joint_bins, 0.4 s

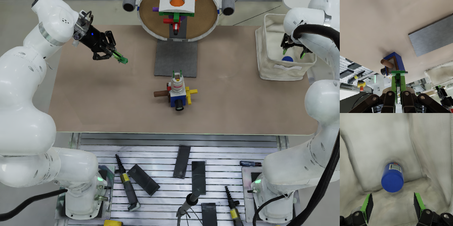R joints 4 -1 -13 -121 0 119 7, 527 -494 127, -1 0 -100, -26 -97 0, 69. L joints -5 -17 5 -131 -38 107 -50, 444 256 217, -6 -60 -80, 90 -38 22, 7. Camera -245 18 1165, 42 2 -91, 2 -100 -1

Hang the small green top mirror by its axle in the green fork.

128 128 128 128 128 128 128 203 113 133 109 168 154 98 123 1
